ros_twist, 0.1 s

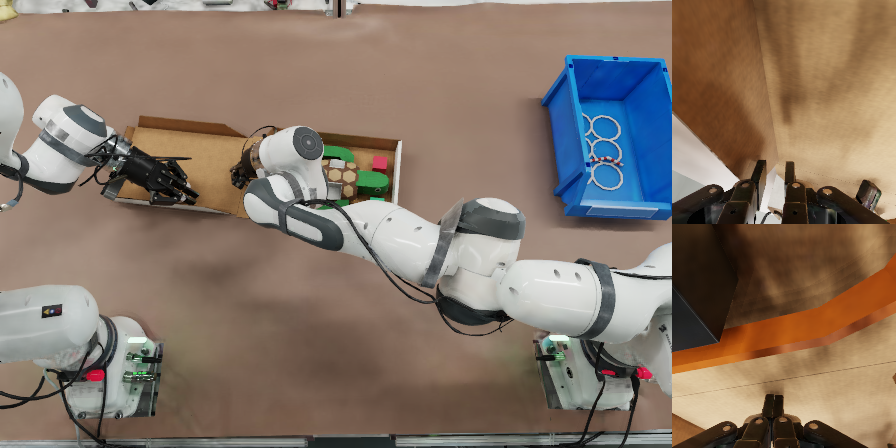R 442 284 19, 24 59 -77, -92 38 0, 1. L 355 377 46, -26 -72 -65, 96 -11 -26, 17. Camera -96 21 1036, 36 0 -93, -1 -100 0

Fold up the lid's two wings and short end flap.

right_twist: {linear: {x: 0.000, y: 0.000, z: 0.000}, angular: {x: 0.00, y: 0.00, z: 0.00}}
right_gripper: {position: 0.000}
left_twist: {linear: {x: -0.005, y: 0.006, z: -0.001}, angular: {x: 0.04, y: -0.02, z: 0.02}}
left_gripper: {position: 0.017}
